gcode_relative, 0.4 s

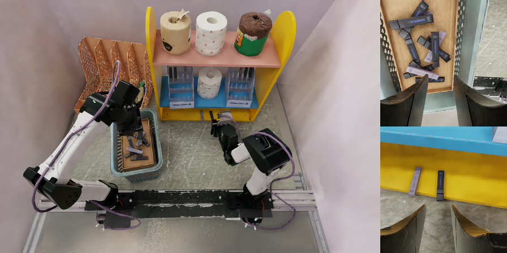R 372 -175 64, 97 17 -20, 17 -98 0, 36. L 215 174 250, 39 -10 -92, 16 -97 17, 36. Camera -178 -8 951, 51 -3 -86, -1 -100 3

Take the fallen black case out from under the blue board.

T1 G91 G1 X24.6 Y5.3 Z-10.3 A0.1 B0.4 C-0.7 S35.4
T2 G91 G1 X0.0 Y0.0 Z0.0 A0.0 B0.0 C0.0 S34.7
